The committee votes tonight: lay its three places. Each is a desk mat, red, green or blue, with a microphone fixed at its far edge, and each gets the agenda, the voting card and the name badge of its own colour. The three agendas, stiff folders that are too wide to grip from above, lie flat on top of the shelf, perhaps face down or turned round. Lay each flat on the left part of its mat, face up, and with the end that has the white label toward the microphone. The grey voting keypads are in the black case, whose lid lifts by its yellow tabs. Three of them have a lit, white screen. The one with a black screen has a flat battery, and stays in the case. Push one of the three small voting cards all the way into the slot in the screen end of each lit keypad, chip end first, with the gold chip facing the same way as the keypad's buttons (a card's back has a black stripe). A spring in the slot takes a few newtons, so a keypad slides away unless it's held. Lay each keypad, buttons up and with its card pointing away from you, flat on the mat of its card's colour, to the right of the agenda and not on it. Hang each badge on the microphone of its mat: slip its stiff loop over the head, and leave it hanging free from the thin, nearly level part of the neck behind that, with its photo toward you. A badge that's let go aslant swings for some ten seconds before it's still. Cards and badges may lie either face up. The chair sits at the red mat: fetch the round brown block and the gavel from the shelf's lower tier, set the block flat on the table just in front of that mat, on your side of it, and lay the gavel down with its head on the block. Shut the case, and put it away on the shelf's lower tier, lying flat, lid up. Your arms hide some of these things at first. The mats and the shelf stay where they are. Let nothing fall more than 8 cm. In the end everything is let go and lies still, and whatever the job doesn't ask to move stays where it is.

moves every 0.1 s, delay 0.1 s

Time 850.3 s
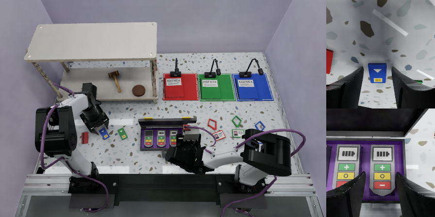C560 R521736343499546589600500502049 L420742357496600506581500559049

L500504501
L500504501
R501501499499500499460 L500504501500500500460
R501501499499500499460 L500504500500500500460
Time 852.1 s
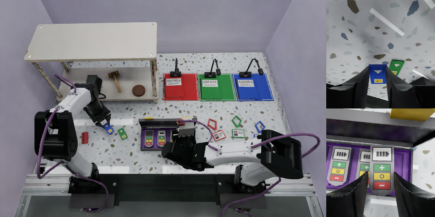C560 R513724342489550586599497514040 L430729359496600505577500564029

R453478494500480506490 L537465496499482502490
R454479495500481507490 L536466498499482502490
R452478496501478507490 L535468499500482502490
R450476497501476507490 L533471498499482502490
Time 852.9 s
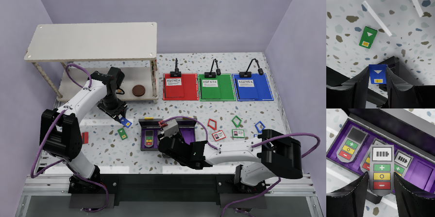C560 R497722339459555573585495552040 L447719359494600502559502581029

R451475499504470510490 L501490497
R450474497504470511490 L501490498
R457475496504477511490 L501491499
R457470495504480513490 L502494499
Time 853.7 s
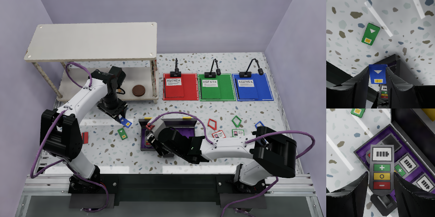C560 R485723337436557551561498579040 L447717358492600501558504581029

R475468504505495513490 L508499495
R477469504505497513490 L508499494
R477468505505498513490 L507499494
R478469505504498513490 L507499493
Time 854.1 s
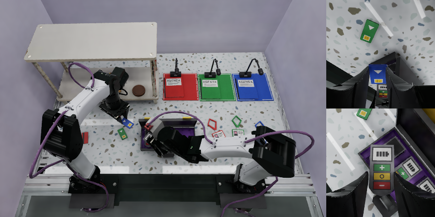C560 R483722337434556550560499580040 L450717357492600501559504581029

R480471505504498512490 L505499493
R484476504503499510490 L503499494
R490484503503499507490 L500500495
R495490502502500504490 L499500496
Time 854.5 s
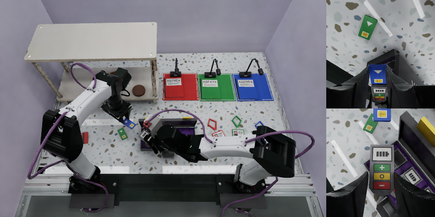C560 R479716338429549550558501581040 L452716356492600502559503581029

R498495501 L499501496
R500498500 L499501496
L499501496
L499502497
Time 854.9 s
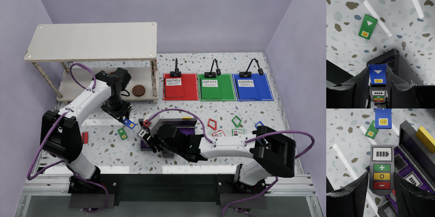C560 R478715338428547551558502581040 L452716356492600503558502581029

L499502498
L500502499
hold
hold
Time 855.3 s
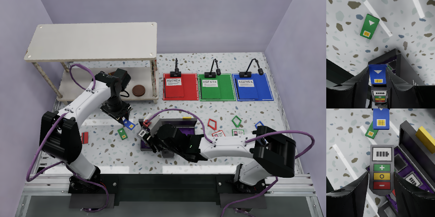C560 R478715338428547551558502581040 L451716355492600502558503581029

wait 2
L503502500499500499490
L505504499499500498490
L508507498498500497490
L511509496497500496490
L511507498497500496490
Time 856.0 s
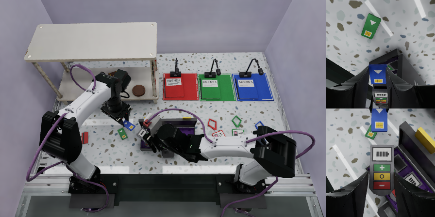C560 R478714338428546551558502581040 L452717354492600501558504581029

R501502500 L512506498498500496490
R501502500 L511505498498499496490
L512505496498499497490
L512504495498499498490
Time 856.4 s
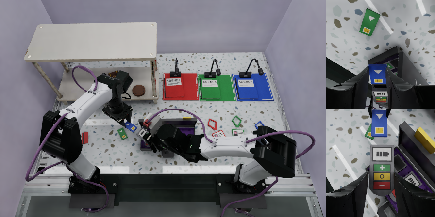C560 R478714338428546551559502581040 L454718353494600500559504581029

L511503496
L510503496
L507503498
L505503499
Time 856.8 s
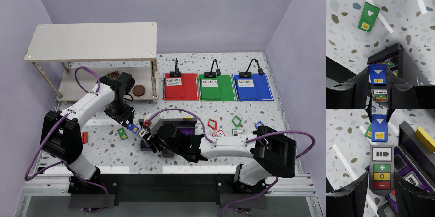C560 R478715338428547551559501581040 L456718352494600499559504581029

L504502500
L504502500
L504502500
L504502500
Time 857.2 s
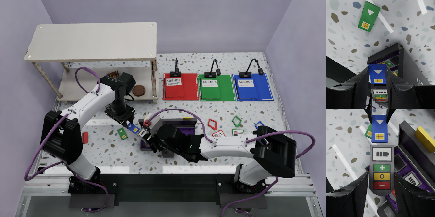C560 R478715338428547551559501581040 L456718352494600499558504581029

L503502500
L502502500
L501502500
L500502500
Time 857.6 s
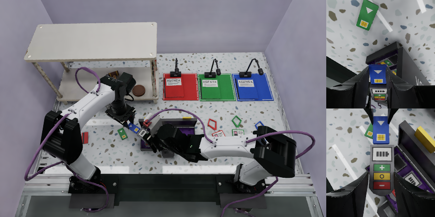C560 R478715338428547551559501581040 L457718352496600499558503581029

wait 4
L500500500
L501500500
L503500499500502500490
L505499498
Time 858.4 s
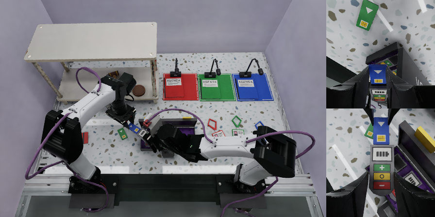C560 R478715338428547551559501581040 L457719352495600498558504581029

L506499498500503500490
L506498498
L504498499
L502498500
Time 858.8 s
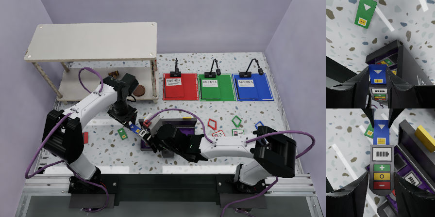C560 R478715338428547551559501581040 L459719351496600499560504580029

L501497500
L500498501
L500498501
L500498501
L500498501
L500498501
L500498501
L500498501
L500498501
L500498501
hold
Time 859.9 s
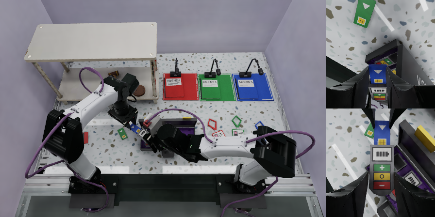C560 R478715338428547551559501581040 L459719351496600499560504580029

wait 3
L502500499
L504500498
L506500496500501498490
L508501494499501497490
L509501493498501497490
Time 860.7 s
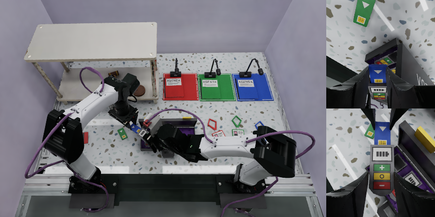C560 R478714338428547551559501581040 L460719351496600499561504579029

L511502492498501496490
L513502491498501495490
L514502490497500495490
L516502489497500495490
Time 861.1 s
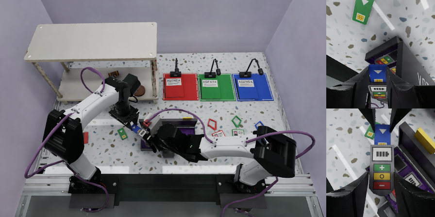C560 R478714338428547551559501581040 L461719350496600498561504579029

L518503487497500495490
L520503485498501495490
L522502484498501494490
L521501484497501493490
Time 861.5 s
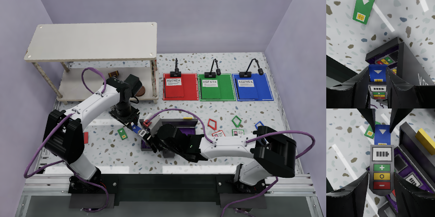C560 R478715338428547551559501581040 L461719350494600499561504579029

L522501482496501492490
L521501482496500492490
L519501484496500492490
L518501484497500493490
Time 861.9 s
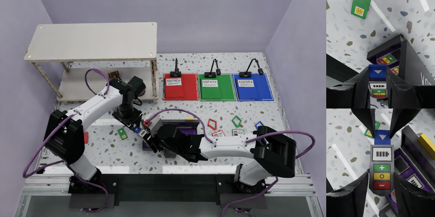C560 R478715338428547551559501581040 L464719348494600499561504579029

L517501485497500493490
L516501486497500493490
L514501487497500493490
R499498500 L513500488497500493490
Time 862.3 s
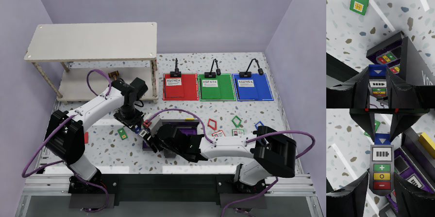C560 R478715338428548551559501581040 L465719347494600499561504579029

L513500488497500492490
R499498500 L512500489497501493490
R498497501 L512499490497501493490
R498496501 L512498491497502494490
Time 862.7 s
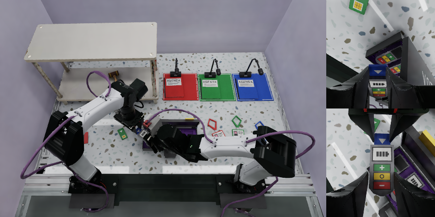C560 R479716338429549551558501581040 L465720347495600500560503580029

R498496501 L511498490496502494490
R498496501 L508498493498501495490
R498496501 L505499496499501497490
R498496501 L501499498500501498490
R497496501 L498500500501500500490
R498496501 L499500500
R498496501
R498496501 L499500500501500500518
R498497501 L499500500501500499518
R498497501 L499500500501500499517
R501502500 L498500502
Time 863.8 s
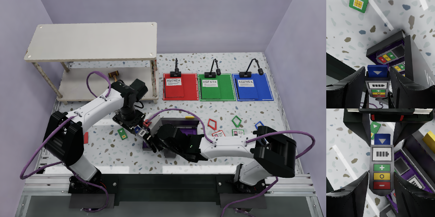C560 R477713339427544552558502581040 L466720345497600499560503580045

R505507498498500497490 L496500504
R506509498498500496490 L495501504
R506509498498500496490 L496501504
R506509497498500496490 L493497506
R505508497498500496490 L490492508
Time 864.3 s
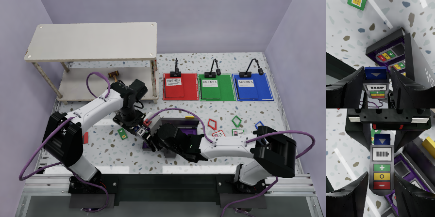C560 R477713339427544552558502581040 L466720346498600499560502580045

R504507498499500497490 L486486512
R503504499 L482479515
R501502499 L481476516
L482477513501502502500
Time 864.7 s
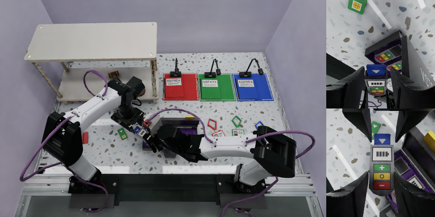C560 R478714338428547551558502581040 L464716349499600501559500581045

L475490507500507503500
L468501505500512504500
L462515505501516505505
L459527505501519505505
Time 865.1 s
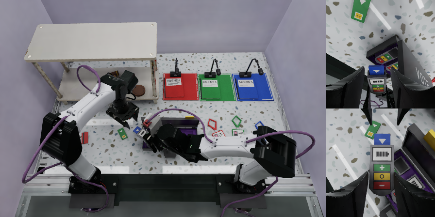C560 R478715338428547551559502581040 L457715351498600501563501577047

L464531507502520504500
R505489502499498504490 L468533515504523502500
R509478503498496508490 L472534522506525501500
R508477501498495509490 L479526520505521501500
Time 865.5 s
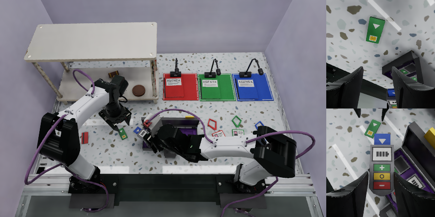C560 R480715338427547550558503581040 L447725352497600502575501566050

R511468506499495512490 L484521519504519501500
R513467508500495513490 L488516516502517501500
R517467511500494513490 L488514514501515501500
R520464517503496513490 L489512509500511502500
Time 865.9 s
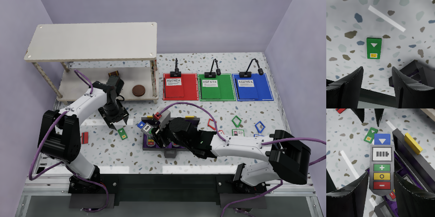C560 R486706343423539550558510581040 L444729357498600507585498553050

R519464520505497512490 L492509506499507502500
R520468521506498511490 L495507503499504501500
R513476516505498507490 L495506501498502501500
R514477517507499506490 L495506501
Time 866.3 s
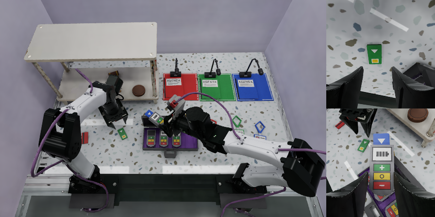C560 R495698351422530555560515578040 L444730358499600508587497549050

R515477518508500506490 L495506500
R521474523509501506490 L495505500
R517477519508501505490 L497503501
R517477519509501505490
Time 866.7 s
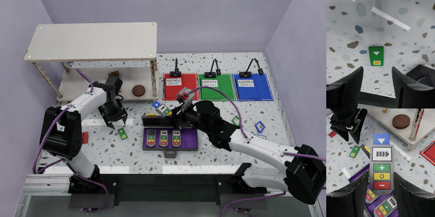C560 R502694359424525560565514575040 L442731358498600506588499548050

R518478519510502504490
R524477524510503503490
R519479520510503503490
R520478519510502502490
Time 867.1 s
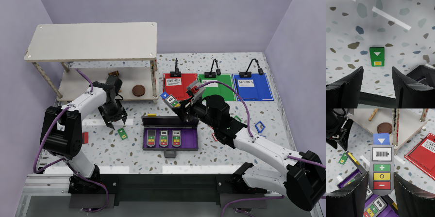C560 R511690366429521567570512570040 L442732358498600506588499548050

R521478519510503502490
R527477523511504501490
R521479519510504501490
R521479518510503500490
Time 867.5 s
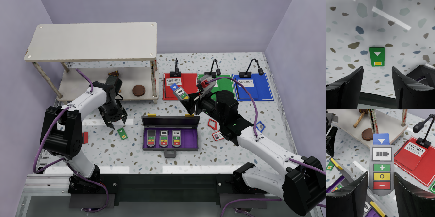C560 R520688372435518574576510564040 L442732358498600506588499548050

R523478518510504500490
R530476522511505500490
R523476519511504500490
R522475517511504499490
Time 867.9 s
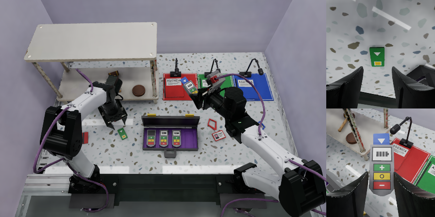C560 R530687378442516580582507557040 L442732358498600506588499548050

R524475518511504498490
R531474521511506498490
R526474519511505498490
R524472518511504498490
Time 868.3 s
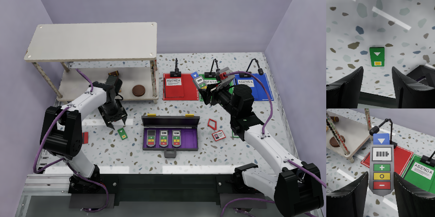C560 R540686383451515586587504549040 L442732358498600506588499548050

R526471518512504497490
R533470521512506496490
R526472519511505497490
R525474518510505496490
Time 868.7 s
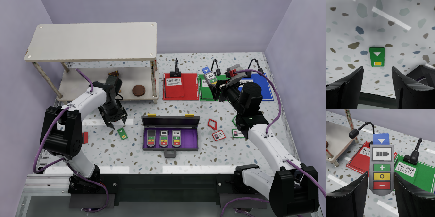C560 R551684387459513590591501541040 L442731358498600506588499548050

R528475518509505496490
R536476520509507495490
R529476518509505495490
R528477516508504495490
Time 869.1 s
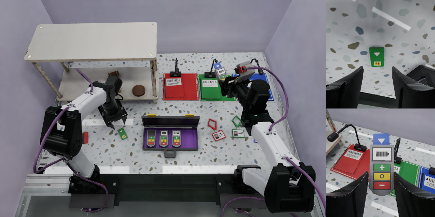C560 R562683391469512594595498531040 L442731359498600506588499548050

R529478515508504494490
R537478517508506494490
R530479515507505494490
R529481515507504494490
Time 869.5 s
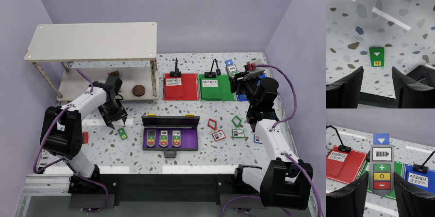C560 R573683393478512597597495523040 L442731359498600506588499548050

R530481514506504494490
R538482515506506493490
R531482513506505494490
R530483513505504494490
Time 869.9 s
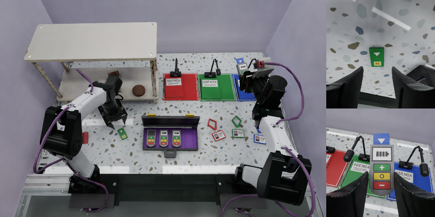C560 R585683395487514598599493514040 L442731359498600506588499548050

R532485513505504494490
R540486515504505493490
R533486513504504494490
R531488513503503494490
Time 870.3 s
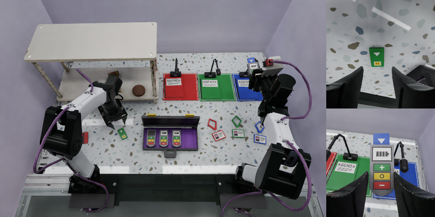C560 R596685397496516599599491505040 L442731359498600506588499548050

R531490512503503494490
R538493514502504494490
R531493512502503494490
R530496513501502495490
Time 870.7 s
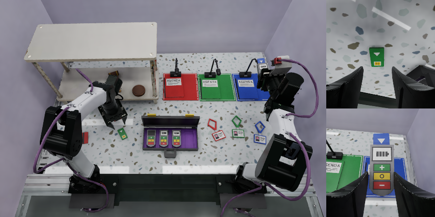C560 R607689398504520598599490498040 L442731359498600506588499548050

R529498513501501495490
R535502515500501495490
R529500513500501496490
R525505514499500496490
